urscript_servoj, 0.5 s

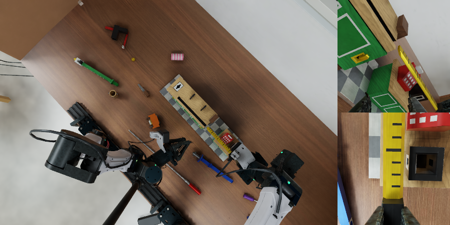R joints 0 109 89 -69 -17 -89, 359 -198 124, 0 29 -96, 100 -2 0, 14. L joints -67 96 22 56 -53 -77, 257 -6 124, 96 -20 -20, 8 -49 87, 28. Camera 236 56 911, 7 8 -99, 72 -69 -1
servoj([-0.0057, 1.9075, 1.5523, -1.2081, -0.2930, -1.5480]) # right
rq_move(217) # right
servoj([-1.1759, 1.6684, 0.3762, 0.9697, -0.9318, -1.3467]) # left
rq_move(178) # left

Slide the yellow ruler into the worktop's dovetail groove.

servoj([0.0016, 1.9030, 1.5362, -1.1910, -0.3014, -1.5409]) # right
rq_move(255) # right
rq_move(174) # left
